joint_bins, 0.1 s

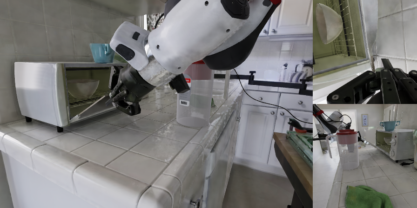R joints 23 19 6 -119 -93 138 38, 642 226 108, 76 -33 -55, -50 23 -83, 1. Camera 394 609 215, 30 -92 -24, -95 -32 1

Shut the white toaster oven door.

125 130 127 137 133 130 118 1
